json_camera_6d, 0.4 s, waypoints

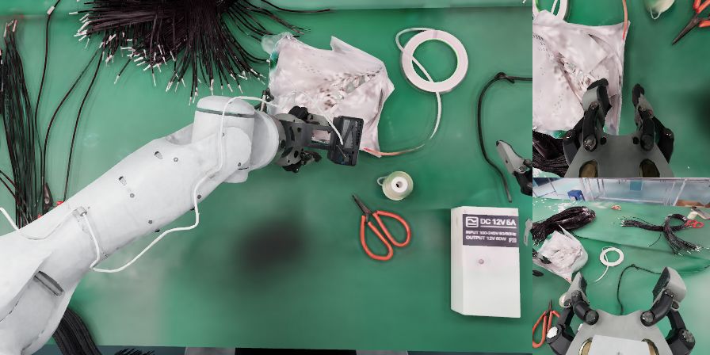R 384 -69 694, -23 -90 37, 97 -25 -2, 120. L 83 -62 836, 57 -6 82, -12 98 15, 39. Camera 874, -5 -13 -99
{"right": {"position": [0.384, -0.069, 0.694], "rotation": [-0.115, -0.357, -0.927, 0.967, -0.252, -0.023], "gripper": 0.120}, "left": {"position": [0.083, -0.062, 0.836], "rotation": [0.811, 0.181, -0.556, -0.116, 0.982, 0.151], "gripper": 0.039}}

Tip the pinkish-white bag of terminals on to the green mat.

{"right": {"position": [0.384, -0.069, 0.694], "rotation": [-0.115, -0.357, -0.927, 0.967, -0.252, -0.023], "gripper": 0.120}, "left": {"position": [0.089, -0.062, 0.848], "rotation": [0.810, 0.184, -0.556, -0.118, 0.981, 0.153], "gripper": 0.038}}
